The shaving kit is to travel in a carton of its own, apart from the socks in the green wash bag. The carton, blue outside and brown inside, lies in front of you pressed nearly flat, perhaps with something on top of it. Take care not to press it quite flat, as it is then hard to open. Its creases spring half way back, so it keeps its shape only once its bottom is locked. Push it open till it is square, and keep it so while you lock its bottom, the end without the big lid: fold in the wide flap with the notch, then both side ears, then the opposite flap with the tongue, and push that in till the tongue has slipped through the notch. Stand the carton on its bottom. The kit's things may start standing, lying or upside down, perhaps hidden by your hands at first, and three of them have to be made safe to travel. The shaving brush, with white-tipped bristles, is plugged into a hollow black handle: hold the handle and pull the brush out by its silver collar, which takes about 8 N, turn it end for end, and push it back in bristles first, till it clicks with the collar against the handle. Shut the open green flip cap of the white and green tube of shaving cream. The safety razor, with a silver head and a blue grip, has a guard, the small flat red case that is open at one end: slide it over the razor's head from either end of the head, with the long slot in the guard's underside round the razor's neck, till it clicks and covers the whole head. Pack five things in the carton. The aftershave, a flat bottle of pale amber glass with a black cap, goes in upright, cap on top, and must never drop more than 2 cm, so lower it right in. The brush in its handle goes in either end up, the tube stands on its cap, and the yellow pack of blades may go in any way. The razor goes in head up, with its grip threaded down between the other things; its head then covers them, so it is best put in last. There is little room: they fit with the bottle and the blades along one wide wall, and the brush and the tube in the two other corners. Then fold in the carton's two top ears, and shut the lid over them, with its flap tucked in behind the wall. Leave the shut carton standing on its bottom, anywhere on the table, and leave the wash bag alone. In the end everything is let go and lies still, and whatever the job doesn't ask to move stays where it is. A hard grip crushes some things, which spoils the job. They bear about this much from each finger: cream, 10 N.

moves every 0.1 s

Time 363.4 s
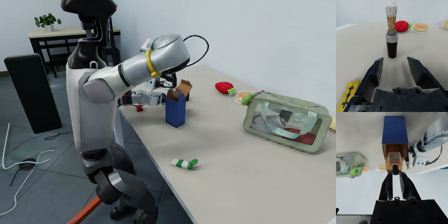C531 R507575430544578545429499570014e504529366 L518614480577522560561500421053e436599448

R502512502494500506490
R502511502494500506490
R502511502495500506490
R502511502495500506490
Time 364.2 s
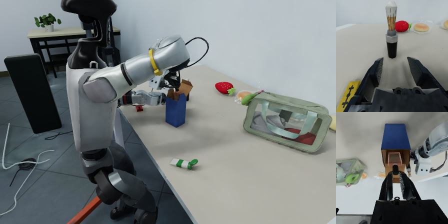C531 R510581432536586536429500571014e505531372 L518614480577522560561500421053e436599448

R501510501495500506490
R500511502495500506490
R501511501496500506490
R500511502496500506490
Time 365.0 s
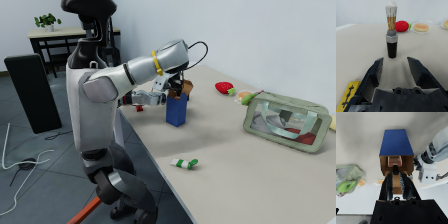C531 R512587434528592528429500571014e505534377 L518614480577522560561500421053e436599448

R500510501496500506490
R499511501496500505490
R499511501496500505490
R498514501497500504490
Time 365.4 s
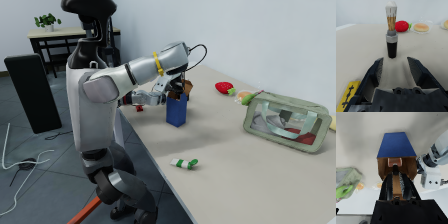C531 R512591435524594524429500571014e505536380 L518614480577522560561500421053e436599448

R498517500498500503490
R498517499
R500515500
R498512500
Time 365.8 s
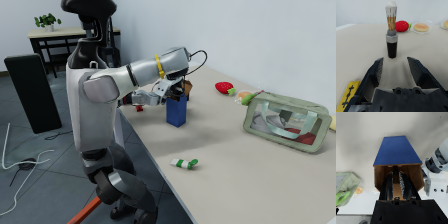C531 R512597435522595523430499571014e506539381 L518614480577522560561500421053e436599448

R498508500
R498507500e502508499
R497507500
R497507501
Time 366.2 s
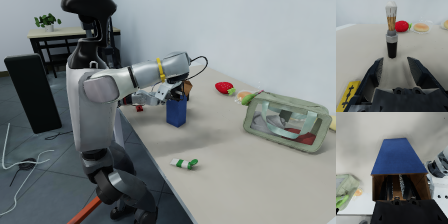C531 R512600434522595523430499571014e507542381 L518614480577522560561500421053e436599448

R498506502
R497506502
R496504501
R497501501
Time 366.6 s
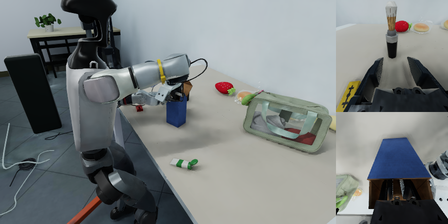C531 R512601435523595523430499571014e507543381 L518614480577522560561500421053e436599448

R497501500500500501514
R498500500500500501510
R497500500500500501508
R497501499
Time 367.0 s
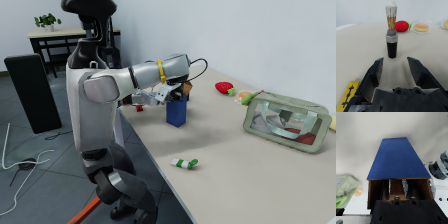C531 R512601435523595523430499571023e507543381 L518614480577522560561500421053e436599448

R498500499
hold
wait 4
R499491500 L504500506500502500500
R499481500 L508499511500505500500
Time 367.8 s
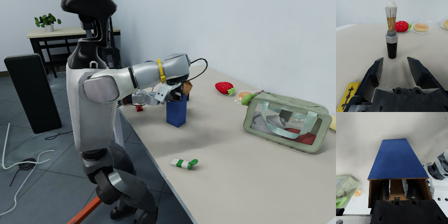C531 R512600435522595523430499571023e507542381 L519614481578522559560501420053e437598448

R499473500 L510500516500506500500
R500471501 L509501517500506500500
R497470498504500497500 L510502515499505500500
R495468496507500493500 L510502513499503500500
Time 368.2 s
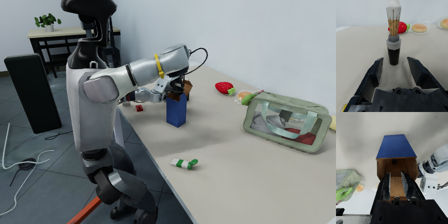C531 R512590434524594525430499571023e506537378 L523614486582522553554501416053e439596452

R490465492510500490500 L510503511
R485463491511499489500 L509503511
R482463487511500490500 L509504509
R480465486510499491500 L509503508
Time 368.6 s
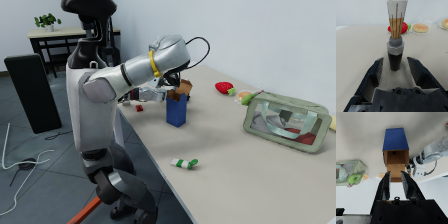C531 R508577430536586537430499571023e505531369 L527615488583522552553501415053e443594453

R484474489507499494500 L506503507
R491487494503499497500 L503501505
R496496499 L501500503
L501498501500500500460
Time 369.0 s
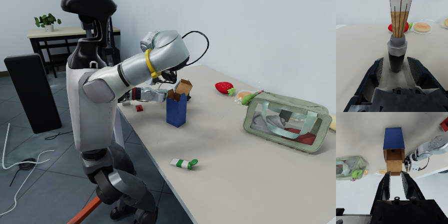C531 R505572428538583540429499570023e504528365 L527616490582523552554501416046e445594453

L501497501500500499460
L501497501500500499462
L501497501500500499472
L501498501500500499472
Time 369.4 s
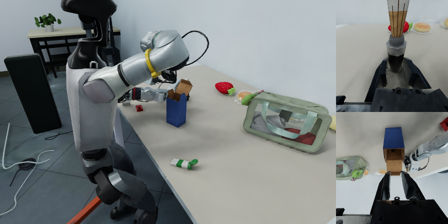C531 R504572428538583540429499570023e503528365 L527616490582523552553500416029e445594453

L501498500500500499472
R502494501502499500526 L502483500502500500490
R504488501504498499526 L502468499504501499490
R504486501504497499516 L502463499504501499490
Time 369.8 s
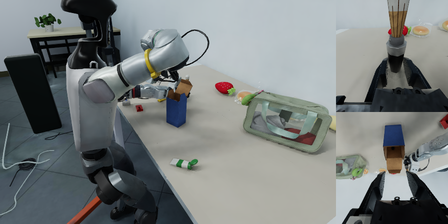C531 R505570428538582543428497570048e503528364 L528609490583520552553503415030e445593454

R504484501504496499500 L505462496510502499490
R504481501505495499500 L507463495517502499490
R505478501506495499500 L509461495523503499490
R505478501506495499500 L509463494524503498490
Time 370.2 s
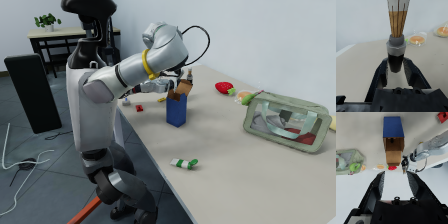C531 R507563428537579550425494566049e502527361 L531596488585509552550518415030e445591457

R505479501506495499500 L509464495524503498490
R506479501506495499500 L509464494524503498490
R506479501506494499500 L509463494524502498490
R506479501506494499500 L508463493524502498490
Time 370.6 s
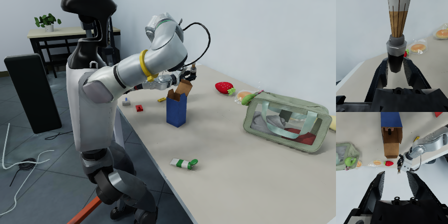C531 R508556429533575557421489560049e501526358 L535583486587493548547540421030e448587460

R507479501506495498500e501504495 L506465492524502498490
R507480501506495498500e502504496 L505466492524502497490
R507480501507495498500 L505467491524502497490
R507481500507495498500 L504467489524502496490
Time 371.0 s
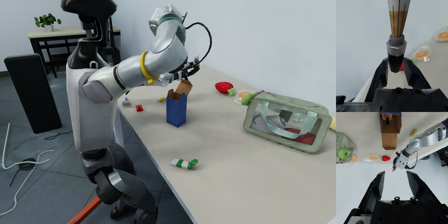C531 R510549429531569565417486554049e501527357 L538571482589478540545559433030e449583462

R507482500506495499500 L502469489524501496490
R507484500506495499500 L501470488524501496490
R508484500506495499500 L501470487524501496490
R507485500506495499500 L500470485524501495490
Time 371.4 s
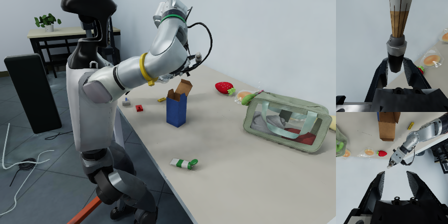C531 R511543430527563573413483547049e501527356 L539561477589464529546574451030e451580465

R508486500505496499500 L499470484524501495490
R508487500505496499500 L499471484524501494490
R508488499505496499500 L498472484523501494490
R507490500506495499500 L498474484523501495490
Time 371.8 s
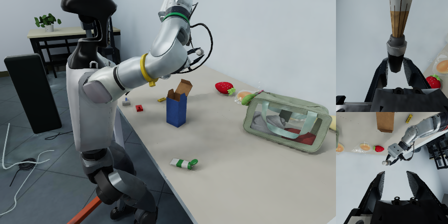C531 R513537430523557579411480541049e501528355 L539551470587453514549583472030e452576467

R507491500506495499500 L497477486523500495490
R507491500506496499500 L497478485523501495490
R507491499505496498500 L496481484523501495490
R507492499505496498500 L495482486523500495490
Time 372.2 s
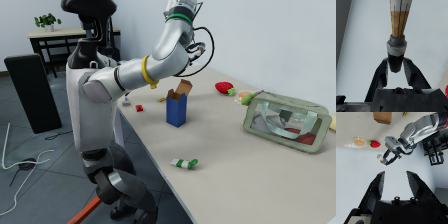C531 R515534430519551584408478534049e502529355 L538544462585448497552585493030e452572469

R508495499505496499500 L495484486523500494490
R508497500506495499500 L494484484523501494490
R508499500506495499500 L494486484523501494490
R507500499506496498500 L494488487523500494490
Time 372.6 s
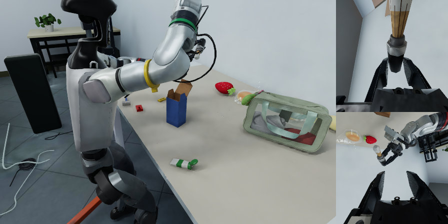C531 R517533431513545588407476526049e503532354 L537540454582447478556581515030e452567470

R506503499506496498500 L493490487523501494490
R506505500506496498500 L493491489523500495490
R505509501506495498500 L493493491523500495490
R505510501506495497500 L493494490522500495490
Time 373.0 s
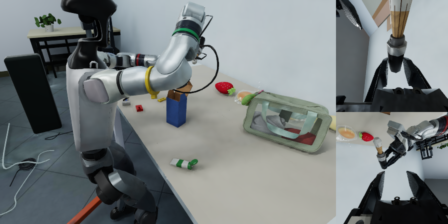C531 R519535431509538592405474520049e504536352 L534539447579453460561572535030e451563472

R505514501507495497500 L493496491522501495490
R504515501507495497500 L493498493522500495490
R504517501507495497500 L492500494523500495490
R503516501507495496500e502521493 L492501497522500496490
